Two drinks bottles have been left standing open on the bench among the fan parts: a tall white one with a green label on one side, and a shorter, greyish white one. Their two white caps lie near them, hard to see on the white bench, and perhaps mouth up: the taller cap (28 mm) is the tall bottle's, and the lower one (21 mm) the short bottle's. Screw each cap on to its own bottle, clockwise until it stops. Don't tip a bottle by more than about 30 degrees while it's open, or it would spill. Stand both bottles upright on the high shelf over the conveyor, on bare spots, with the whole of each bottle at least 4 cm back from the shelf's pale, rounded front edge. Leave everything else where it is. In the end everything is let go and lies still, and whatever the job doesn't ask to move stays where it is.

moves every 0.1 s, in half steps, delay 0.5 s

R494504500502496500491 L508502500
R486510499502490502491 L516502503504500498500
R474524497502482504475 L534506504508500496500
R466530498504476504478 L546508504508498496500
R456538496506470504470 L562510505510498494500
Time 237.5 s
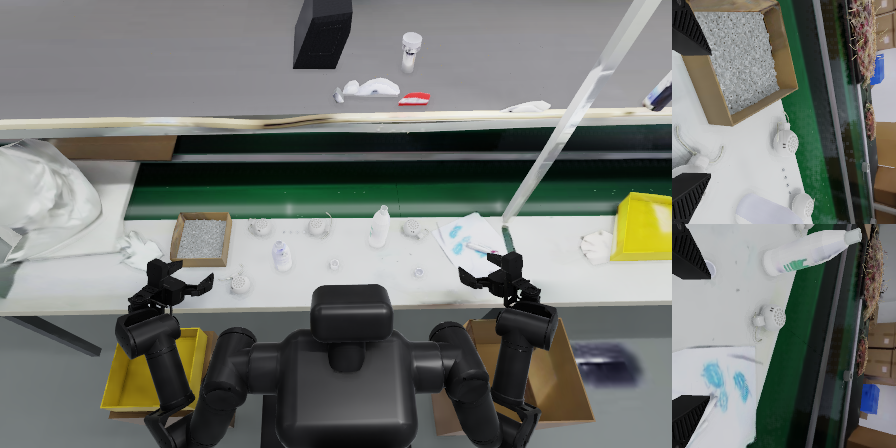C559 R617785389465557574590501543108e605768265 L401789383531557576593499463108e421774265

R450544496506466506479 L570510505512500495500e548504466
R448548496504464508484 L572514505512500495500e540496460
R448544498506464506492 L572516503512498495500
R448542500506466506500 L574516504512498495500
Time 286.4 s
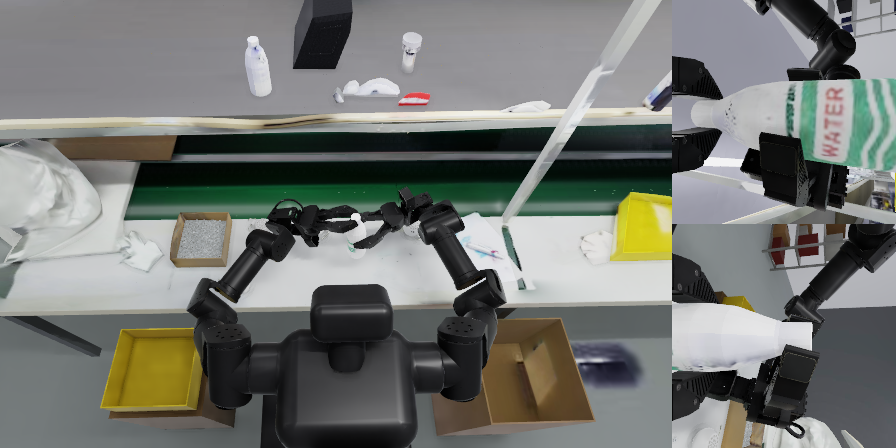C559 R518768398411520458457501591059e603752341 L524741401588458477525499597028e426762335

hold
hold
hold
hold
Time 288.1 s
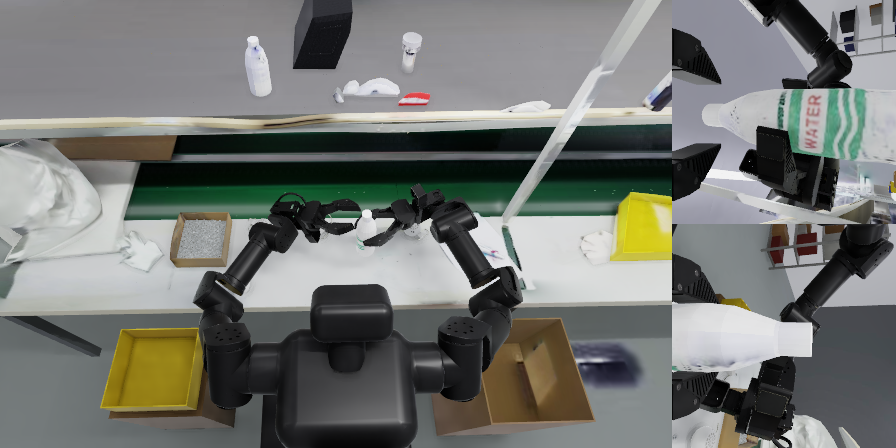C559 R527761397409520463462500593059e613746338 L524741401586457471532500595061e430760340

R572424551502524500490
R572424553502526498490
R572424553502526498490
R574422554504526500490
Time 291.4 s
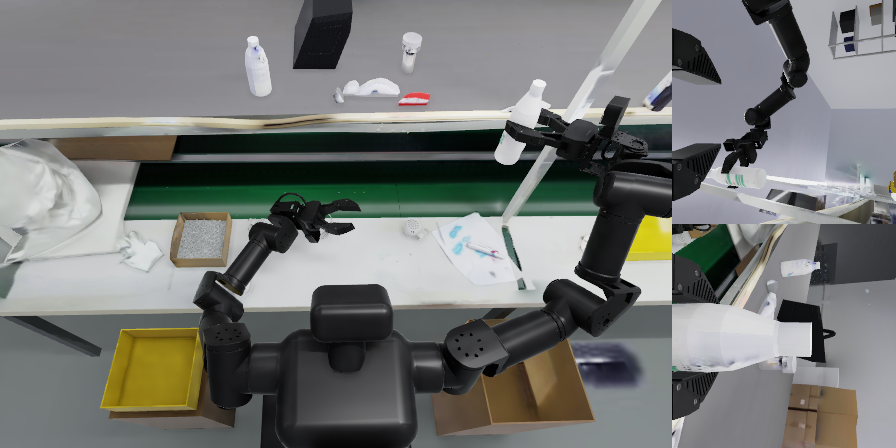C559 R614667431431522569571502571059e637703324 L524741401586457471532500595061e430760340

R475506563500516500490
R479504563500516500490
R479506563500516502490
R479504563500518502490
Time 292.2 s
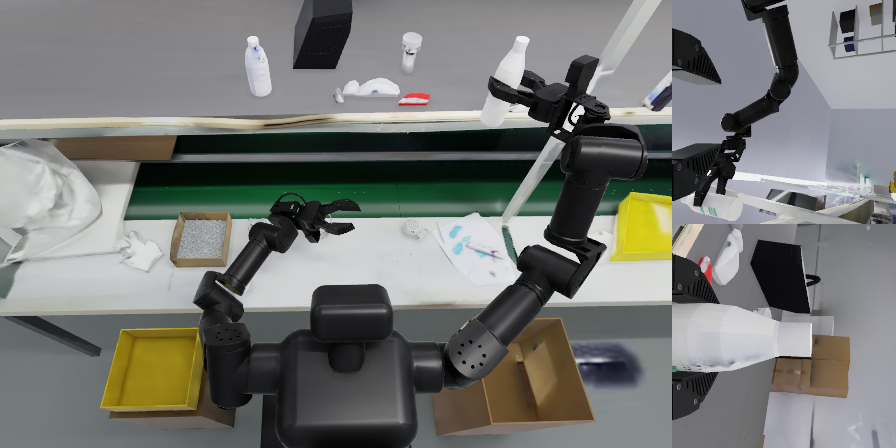C559 R607658456452521585587500549059e624697342 L524741401586457471532500595061e430760340

R477500561502516500490
R484498535502508500490
R489500529500508500490
R494498538500512500490
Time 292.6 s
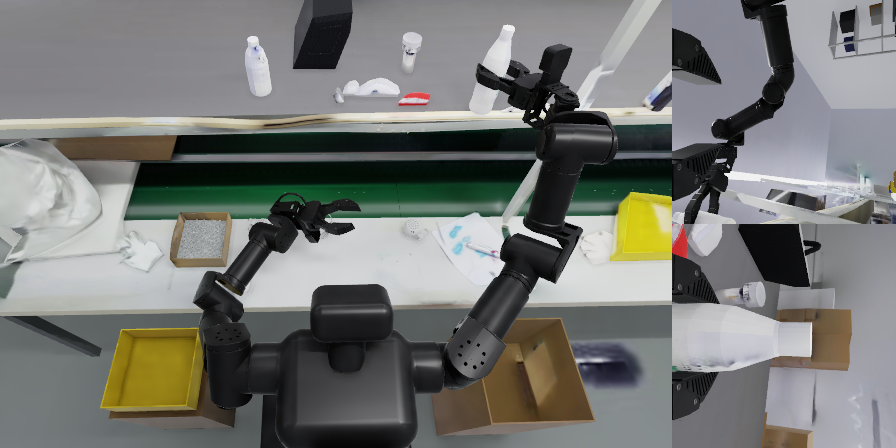C559 R604660470464522591593500537059e616697350 L524741401586457471532500595061e430760340

R482502537500508500490
R489500521e473496513
R495504516500504500490e479502511
R493506516
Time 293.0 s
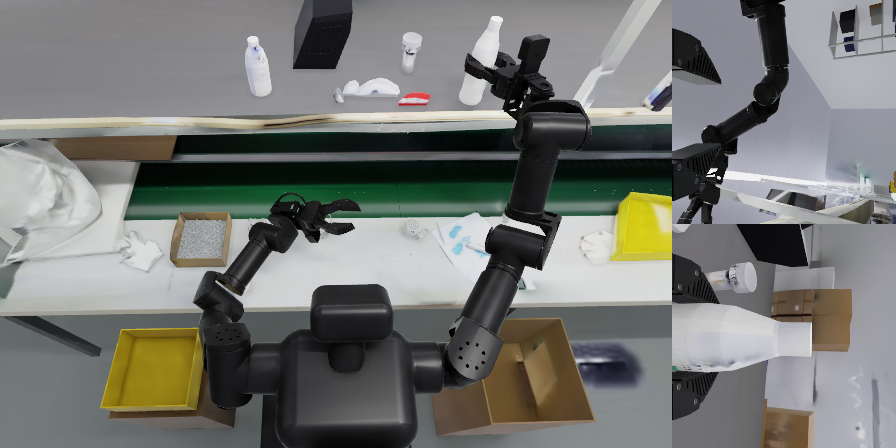C559 R601661480473521594596500527059e608696355 L524741401586457471532500595061e430760340

R495512518500504502490
R497510514
R493508512
R500504508
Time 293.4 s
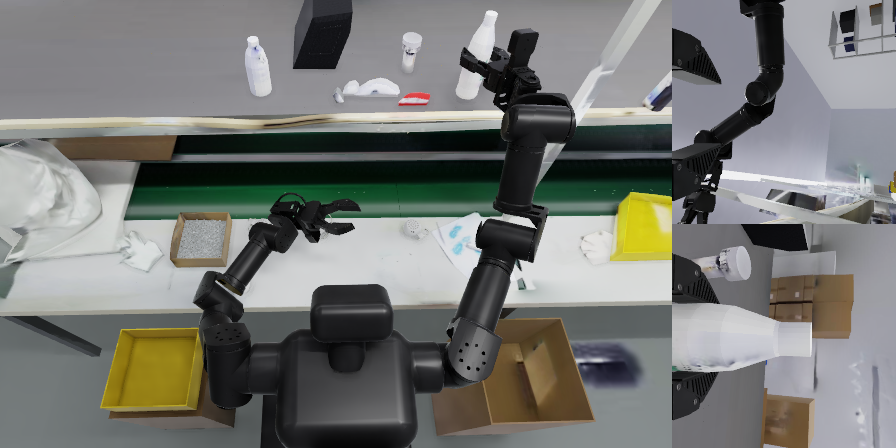C559 R599662486479521595598500522059e602694358 L524741401586457471532500595061e430760340

R500506506
R500506506
R498510508
R498510506
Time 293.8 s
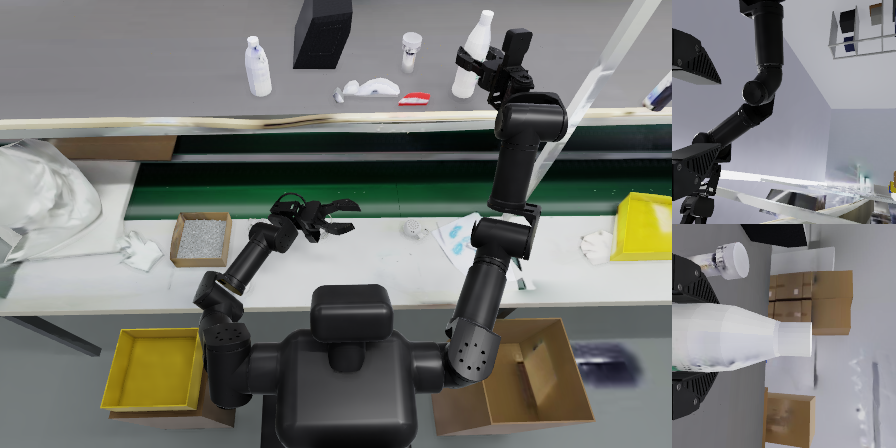C559 R598663489480521596598501520059e600694359 L524741401586457471532500595061e430760340

R500506504
hold
hold
hold
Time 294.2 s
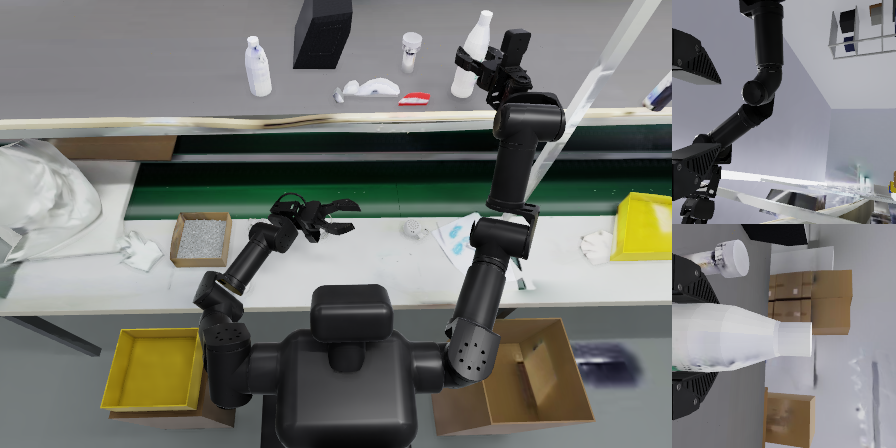C559 R598664490480521596598501520059e600694359 L524741401586457471532500595061e430760340

R500502500500502498532
R500502500500502498532
R503492486500500500530
R507482470500500500515
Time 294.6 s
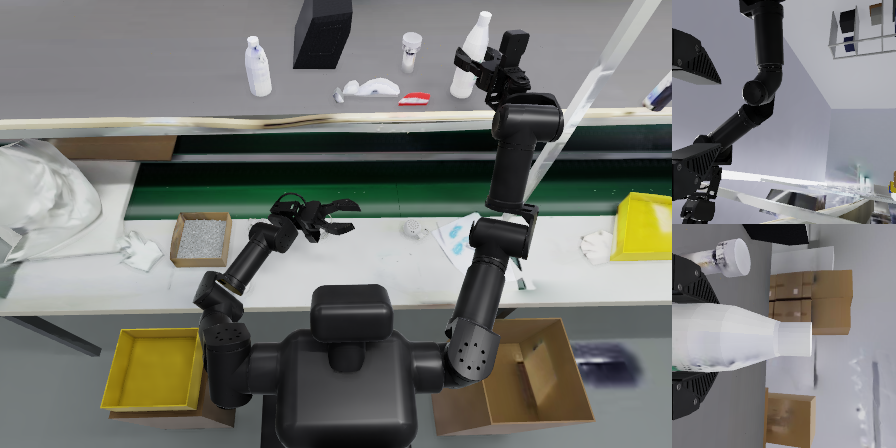C559 R598665490480521596598501520059e599695359 L524741401586457471532500595061e430760340

R515460445502500500512
R518450425500500500508
R522440417502502500512
R522436417504502500509
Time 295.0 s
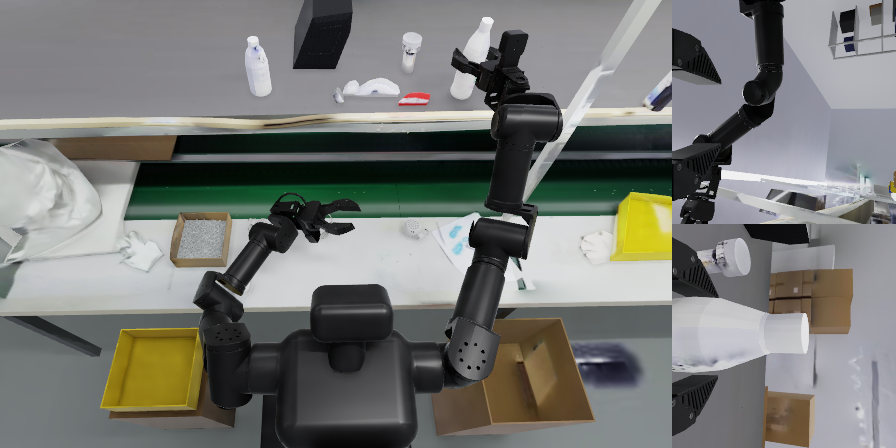C559 R597665490481521596598500520082e600695359 L524741401586457471532500595061e430760340

R515448435504500500508
R512462453502500500505
R507482476
R504488492
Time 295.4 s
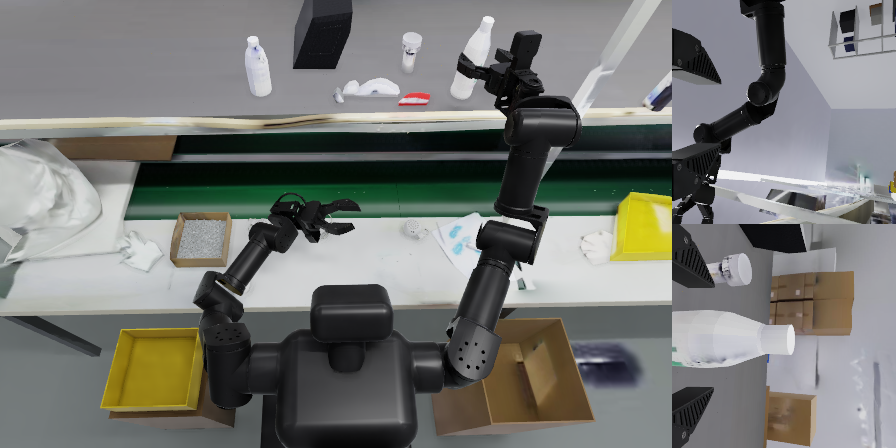C559 R600659478480522595598500520098e604695357 L524741401586457471532500595061e430760340

R500496498
hold
hold
hold
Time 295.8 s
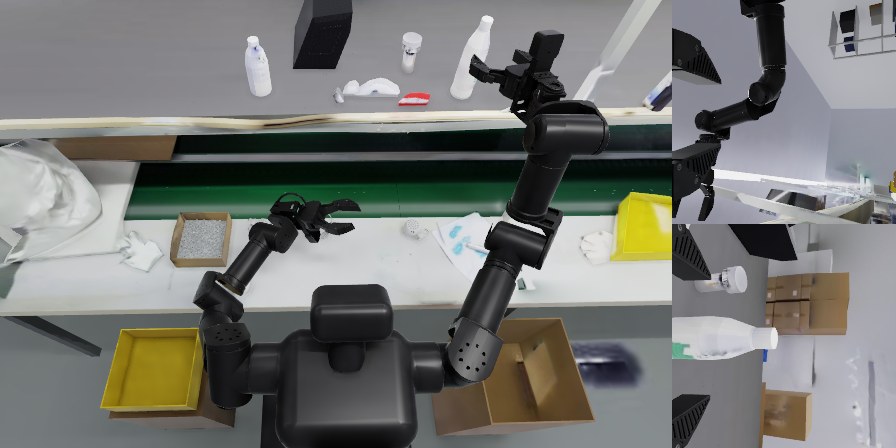C559 R602650467480522596598500520107e608693355 L524741401586457471532500595061e430760340

hold
hold
hold
hold
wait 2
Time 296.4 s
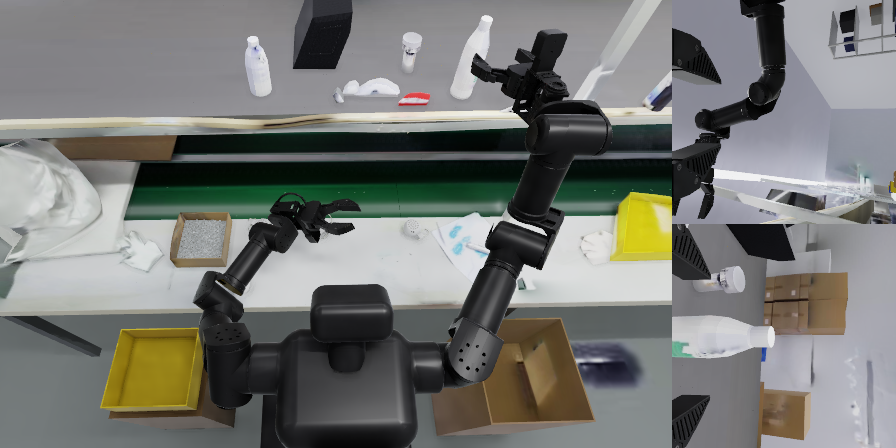C559 R603649466480521596598500520108e608693354 L524741401586457471532500595061e430760340

hold
hold
hold
hold
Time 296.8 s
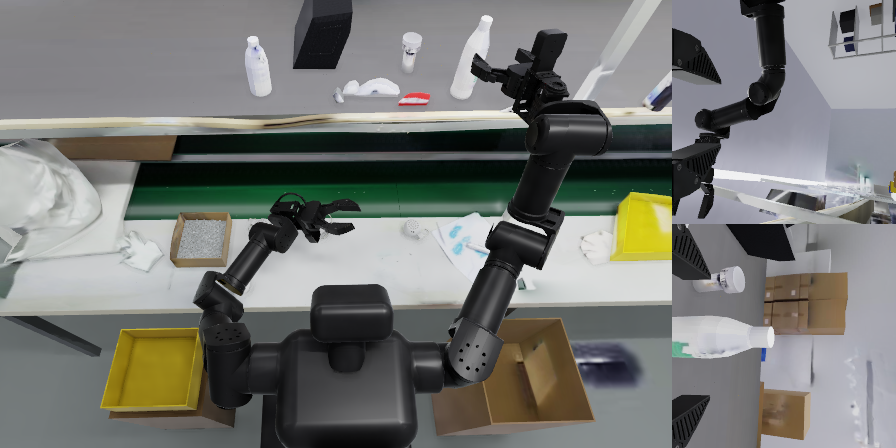C559 R603649466480521596598500520108e608693354 L524741401586457471532500595061e430760340

done
